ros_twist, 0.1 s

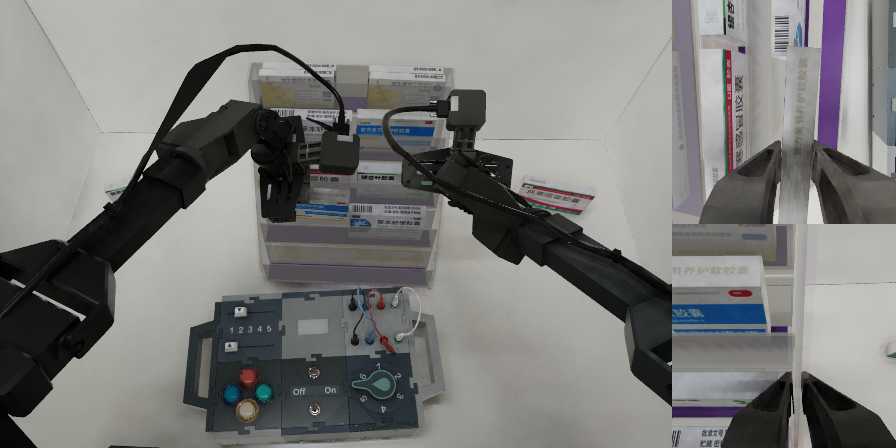R 486 -148 227, 70 -1 -71, -1 -100 1, 4. L 426 73 232, 17 -25 -95, -98 4 -19, 17. Camera 14 7 862, 49 2 -87, 3 -100 0

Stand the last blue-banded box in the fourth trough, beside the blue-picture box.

right_twist: {linear: {x: 0.000, y: 0.000, z: 0.000}, angular: {x: 0.00, y: 0.00, z: 0.00}}
right_gripper: {position: 0.000}
left_twist: {linear: {x: 0.003, y: 0.001, z: -0.010}, angular: {x: -0.01, y: 0.02, z: 0.01}}
left_gripper: {position: 0.012}
